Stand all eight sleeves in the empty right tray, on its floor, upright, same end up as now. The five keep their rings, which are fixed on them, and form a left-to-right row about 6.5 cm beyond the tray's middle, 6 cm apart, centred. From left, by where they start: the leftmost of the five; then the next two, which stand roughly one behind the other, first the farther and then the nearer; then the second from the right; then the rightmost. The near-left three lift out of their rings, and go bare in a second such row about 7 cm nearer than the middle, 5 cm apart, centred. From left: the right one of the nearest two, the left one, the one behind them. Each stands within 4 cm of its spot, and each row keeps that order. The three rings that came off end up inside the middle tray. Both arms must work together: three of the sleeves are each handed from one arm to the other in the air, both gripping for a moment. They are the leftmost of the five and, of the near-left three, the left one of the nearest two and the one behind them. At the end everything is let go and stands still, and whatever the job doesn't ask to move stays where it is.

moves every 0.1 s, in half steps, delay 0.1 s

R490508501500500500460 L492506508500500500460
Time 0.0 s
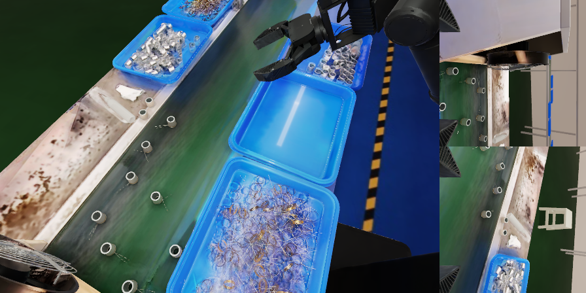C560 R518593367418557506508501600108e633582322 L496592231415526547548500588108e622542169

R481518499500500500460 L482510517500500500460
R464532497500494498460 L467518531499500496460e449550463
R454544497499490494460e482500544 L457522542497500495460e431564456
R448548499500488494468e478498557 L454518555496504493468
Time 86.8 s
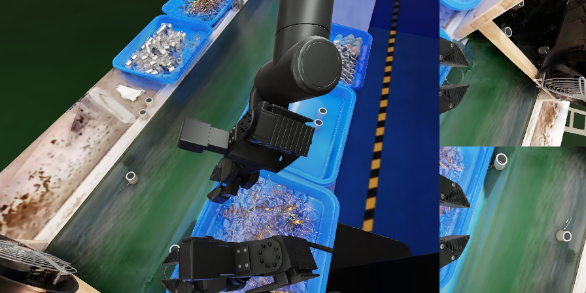C560 R498625299465594503514503599039e545518363 L478626256423564499498499600027e561585179

R454500435495520489500 L577504486500532498490e543460427
R455502437495520489500 L573514479498528499490
R456504435493520489500 L569520480498528499490
R457510437493520489500 L565530487500526498490
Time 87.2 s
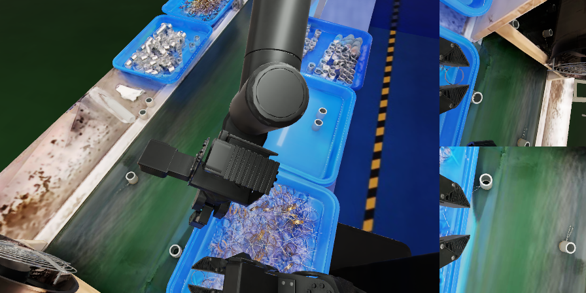C560 R490626286474596504529504596039e537523352 L492627254424563515519499598027e566578164

R458514441494518491500 L553534490498522499490
R474508461497510495500e492540469 L533526493498514499490
R480510470497506497500e498542478 L522522496500508498490
R482518470495508495500 L518522497
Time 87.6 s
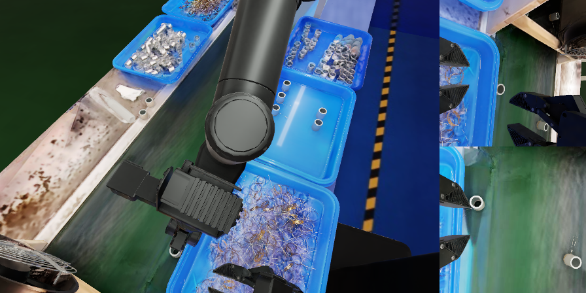C560 R484628277479598504538505592039e533529342 L500631253427564525532500595027e567572156

R482516470497506497500 L520524497498504499490
R487508481 L514516498
R490506484e503526487 L510514499
R490508484e505530488 L510514499
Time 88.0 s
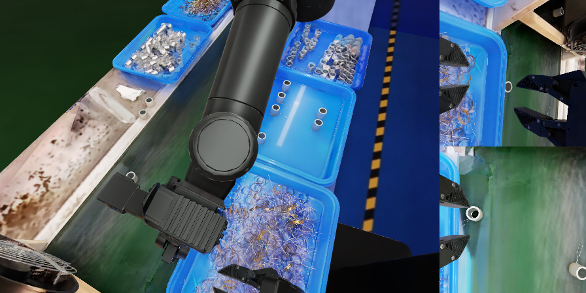C560 R481631273481598503541505591039e532533337 L502635253428564526534500594027e568571156

R494510483497502497500 L512514499
R492506486 L510510499
R491504490 L508510500
R493504489 L508508500
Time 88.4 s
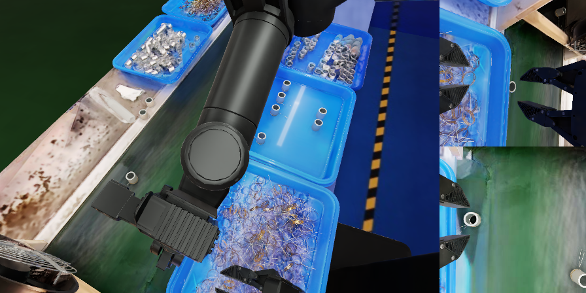C560 R479633270482598503542505591039e532537335 L503637252428564526534500594027e568571156

R493504489e504520493 L508508500
R493504489e506522492 L509508502
R498504492 L506506500
R497500497 L506504500
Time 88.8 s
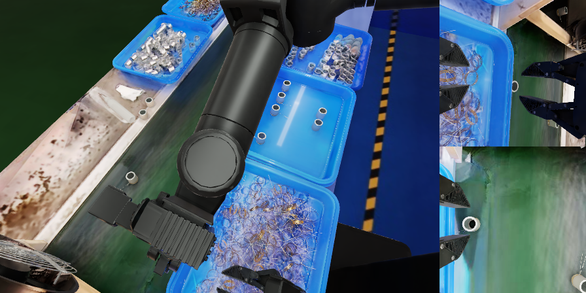C560 R478634269482598503542505591039e532540333 L504638253428564526534500594027e569571156

R496498499 L504502499
R498498499 L504502499
L504502501
L504502501
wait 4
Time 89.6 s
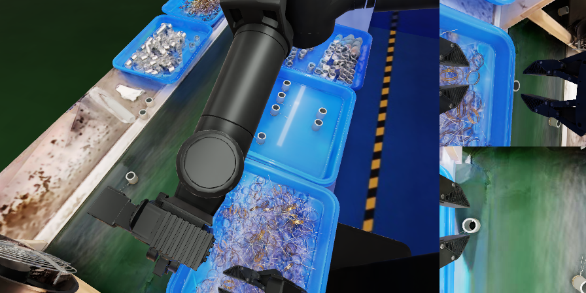C560 R478634268482598503542505591039e532540333 L505638253428564526534500594027e569571156

R498512500 L500500500500500500514
R498522500 L500500500500500500513
R498532500 L500500500500500500510
R500534502
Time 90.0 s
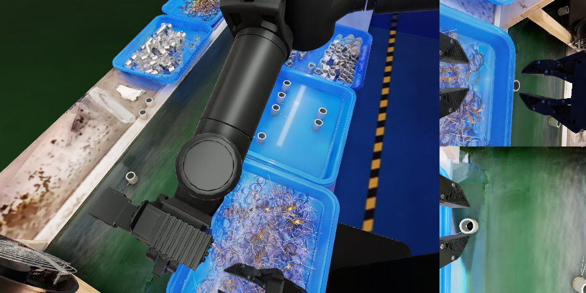C560 R477636268482598502542506591039e533541332 L505638253428564526534500594037e569571156

R500532502e510530491
R500522502e511528495
R501518498
R498514499
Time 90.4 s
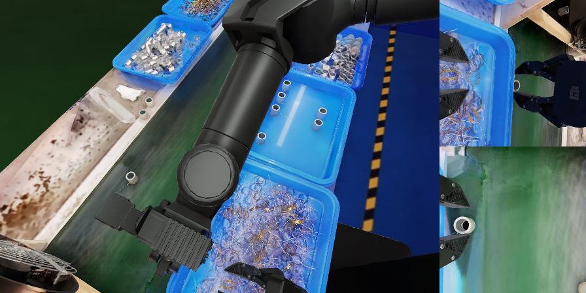C560 R477641269482598503542505591039e534545330 L505638253428564526534500594038e569571156

R498514499
R500514500
R500512502
R500512500e509520496
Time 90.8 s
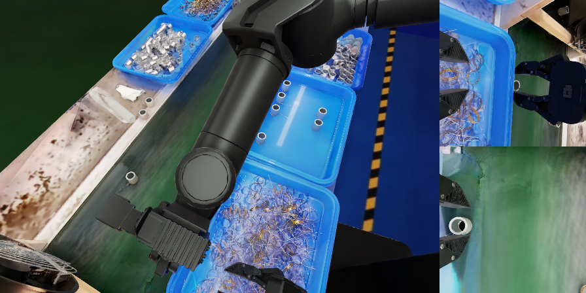C560 R476644269482598502542505591039e534547329 L505638253428564526534500594038e569571156

R500512498e511522495
R503510497
hold
R500500500500502500476
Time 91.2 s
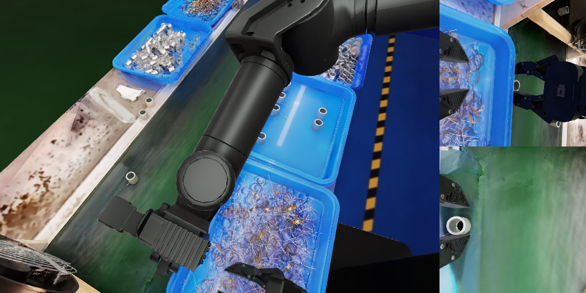C560 R476645269482598503542505591039e535549329 L505638253428564526534500594038e569571156

R500500500500502500476
R500500498500500500482
R501500498500500500491
R502500500500500500491
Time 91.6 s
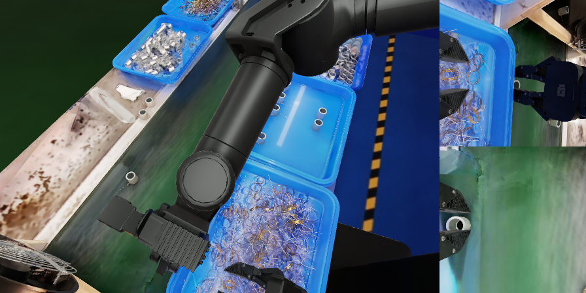C560 R476645269482598503542505590025e535550329 L505638253428564526534500594038e569571156

R500500500500500500491
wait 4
R497500503
R494500508
R489498513
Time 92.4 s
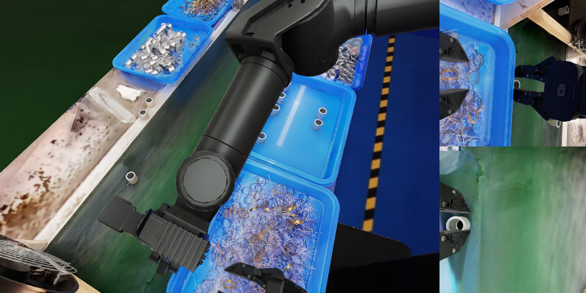C560 R476645269482598503542505591025e535549329 L505638253428564526534500594038e569571156

R486498516
R486494516
R489488513
R492478508e505502511
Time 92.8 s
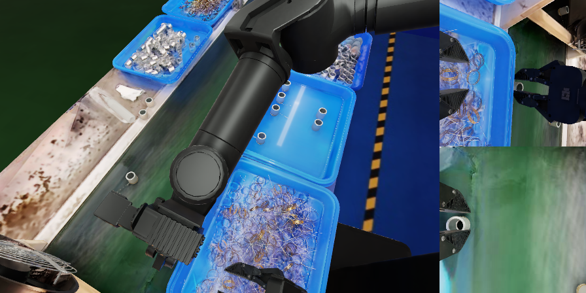C560 R474645271482598503542505591025e535549329 L505638253428564526534500594038e569571156

R495468503e505502513
R507456502
R513446509
R522444521498498500490
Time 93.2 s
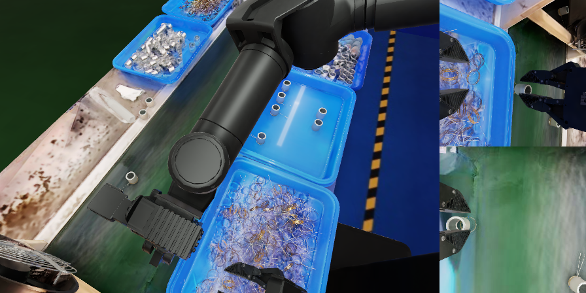C560 R475638272483598503542505591025e536548333 L505638253428564526534500594038e569571156

R530446527499494502490
R540456535500492502490 L500488500
R544462536500490502490e516466562 L500474500
R550474541500488500490e518462561 L489456505
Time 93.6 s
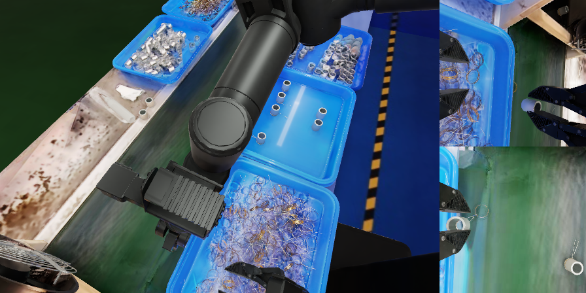C560 R482629278482598502538505592025e539544344 L505637253428564526534500594038e569571156

R553480546502486500490 L476444510500502498500
R555490546502486500490 L454446522498504490500
R557494543502486501490 L440458530494504483500
R557498545502486501490 L425474538492504484500e443552568
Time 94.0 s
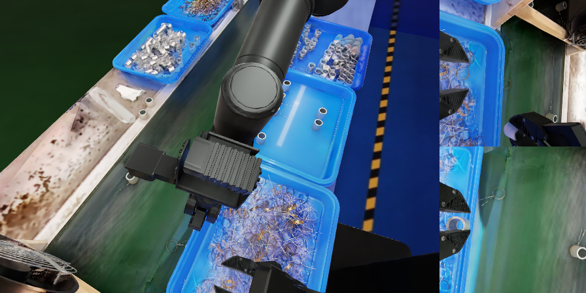C560 R493625286482598501529505596025e544539356 L502630256435571526536499593038e563573158

R558498543502486500490e531468550 L421490539491504482500
R557500545502486500490e533464547 L423508536491504480500
R556498548502486500490 L420512535491504482500
R558500547502486500490 L429518531489504480500
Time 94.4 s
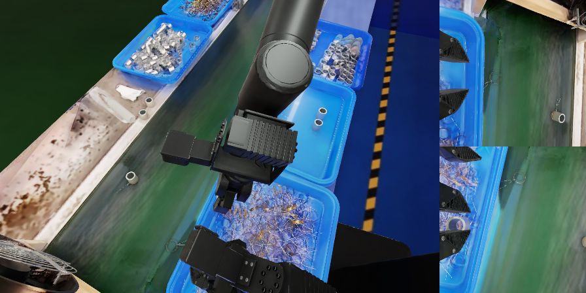C560 R505625294482598500518504598025e552534366 L491631263449583523540499591038e551582173

R557500543502486500490 L435520529489502482500
R558500543500488500490 L446516524493502487500e447504557
R557500543500488500490 L457514519496502493500
R559500545502486500490 L470508512
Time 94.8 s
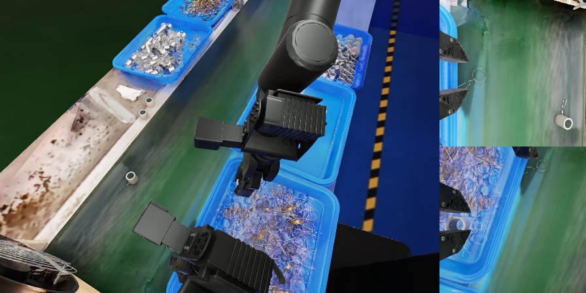C560 R516625303481598498508503600025e562531374 L480636269461590519543500591038e538584186

R557500543502486500490 L480504509
R559500545502488500490 L491502506
R559500545502488500490 L497498503
R558500543500486500490
